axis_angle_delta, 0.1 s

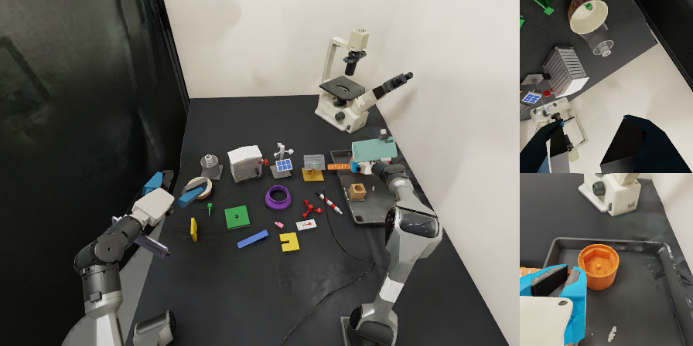R 616 -409 81, 79 4 -61, 5 -100 0, 8. L 331 261 282, 89 -14 -44, 36 81 46, 103. Camera -112 -6 858, 66 1 -75, 1 -100 -1

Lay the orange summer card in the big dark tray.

right position: -3.6 -1.4 1.2; rotation: 0.71 0.69 0.17 3.4; gripper: 0.0
left position: -0.1 -0.3 -0.9; rotation: -0.71 0.67 -0.24 2.0; gripper: 10.4
